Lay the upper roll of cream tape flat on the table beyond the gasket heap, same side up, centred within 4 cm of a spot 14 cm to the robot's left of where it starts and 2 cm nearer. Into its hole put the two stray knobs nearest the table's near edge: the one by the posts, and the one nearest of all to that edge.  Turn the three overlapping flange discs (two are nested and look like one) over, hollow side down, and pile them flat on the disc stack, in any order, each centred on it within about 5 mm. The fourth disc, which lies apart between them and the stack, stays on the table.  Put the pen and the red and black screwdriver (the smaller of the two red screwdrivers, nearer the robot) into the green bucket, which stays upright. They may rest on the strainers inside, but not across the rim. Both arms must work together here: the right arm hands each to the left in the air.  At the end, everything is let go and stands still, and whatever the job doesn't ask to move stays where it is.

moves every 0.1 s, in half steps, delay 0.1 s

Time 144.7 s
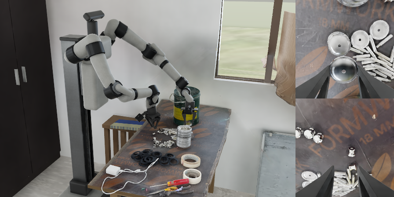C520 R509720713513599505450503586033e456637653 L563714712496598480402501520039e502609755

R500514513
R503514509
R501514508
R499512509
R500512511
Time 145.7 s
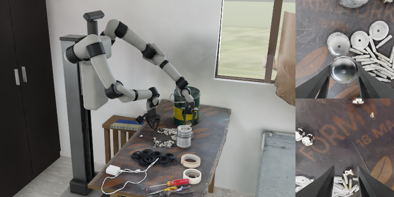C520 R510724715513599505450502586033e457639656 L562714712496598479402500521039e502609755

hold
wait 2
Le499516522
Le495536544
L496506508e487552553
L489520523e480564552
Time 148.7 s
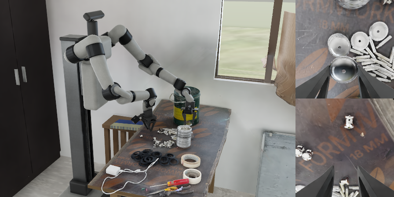C520 R501724713508600504450501587033e454640653 L563714711496598479402500521039e496628768

R471502485498500505500
R477502485497500503500
R474500488498500505500e499490485
R474500488498500505500e500488487
R486498484497500503500
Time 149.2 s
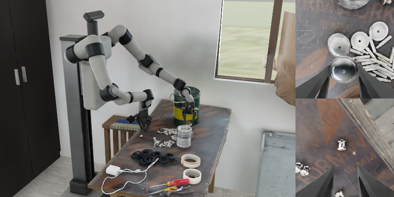C520 R493725712502600503450499586033e451640650 L563714711496598479402500521039e496628768

R496496484
R492496490498500501500
R490496491
R488498491497500503500
R490498491
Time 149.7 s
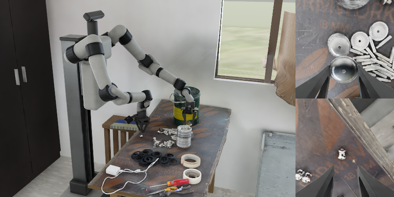C520 R490725710500600501450499586033e451639648 L563714711496598479402500521039e496628768

R497498492
R499498492
R499498492
R500498494
R500498494
R500496494
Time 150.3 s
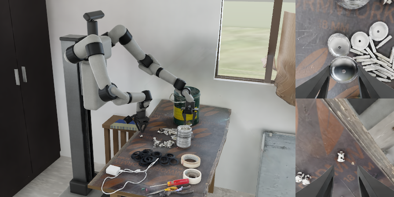C520 R490725709500600501450499587033e450639647 L563714711496598479402500521039e496628768

R501498496
hold
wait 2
R499510496 L502510489
R497520492 L505518477
R495520493 L502516476
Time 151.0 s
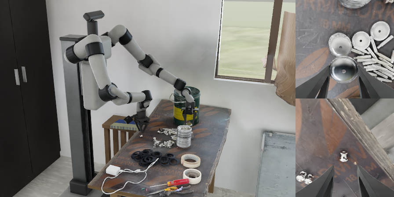C520 R490725708501600500450500586033e450639647 L563715711496598480402500521039e496629767

R492522495 L501512474
R492520496 L505510479
R494520496 L504512482
R493518498 L505508479
R496512499 L506502487
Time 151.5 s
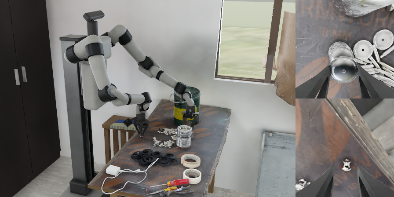C520 R489729707500600500449500586033e450640648 L563718707495598480402499521039e496630761

R496510501 L504504492
R498510501 L505506496
R498510501 L505506496
R499510503 L503508497
R499510503 L503510497
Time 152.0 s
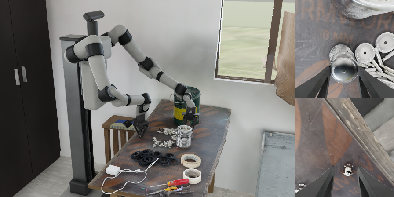C520 R489730706500600499449501586033e449640648 L563720706495598480402499521039e496631758

R497510503 L501510497
R498506505 L501506496
R497506503 L500502494
R499504503 L502500495
R499504503
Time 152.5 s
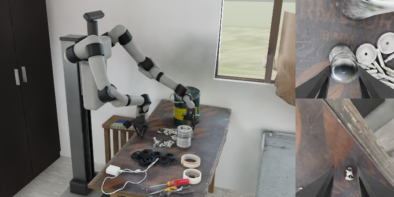C520 R489731705500600499450501586033e449640648 L563721706495598480402499521039e496631757

L503500497
hold
hold
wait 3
L501500497
L501502496
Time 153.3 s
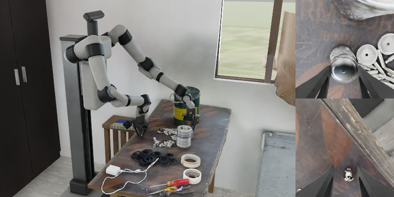C520 R488732705499600499450500587033e449640648 L564722706495598479402500521039e496631757

R500500500500500500492 L501506496
R500500500500500500492 L501506497
R500500500500500500492 L500506500
hold
R500500500500500500476 L499500498500500500517
